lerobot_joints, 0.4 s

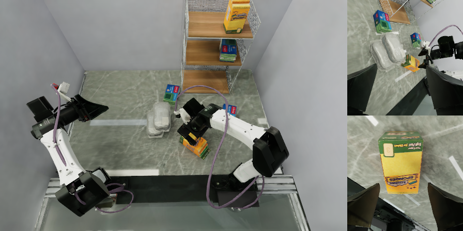R joints 40 86 62 -51 -3 -10, 212 -123 103, 17 20 -96, 77 -63 0, 85. L joints 35 60 60 -47 76 -1, 246 283 310, 71 -68 -17, -39 -59 71, 84. Camera -173 4 951, 51 -2 -86, -2 -100 1
{"right_j1.pos": 40.3, "right_j2.pos": 86.1, "right_j3.pos": 62.4, "right_j4.pos": -51.4, "right_j5.pos": -2.7, "right_j6.pos": -10.0, "right_grip.pos": 100, "left_j1.pos": 35.4, "left_j2.pos": 59.8, "left_j3.pos": 60.2, "left_j4.pos": -46.7, "left_j5.pos": 76.0, "left_j6.pos": -0.8, "left_grip.pos": 99}

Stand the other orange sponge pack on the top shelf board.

{"right_j1.pos": 40.4, "right_j2.pos": 86.1, "right_j3.pos": 62.1, "right_j4.pos": -52.5, "right_j5.pos": -2.8, "right_j6.pos": -10.0, "right_grip.pos": 100, "left_j1.pos": 35.4, "left_j2.pos": 59.8, "left_j3.pos": 60.2, "left_j4.pos": -46.7, "left_j5.pos": 76.0, "left_j6.pos": -0.8, "left_grip.pos": 100}
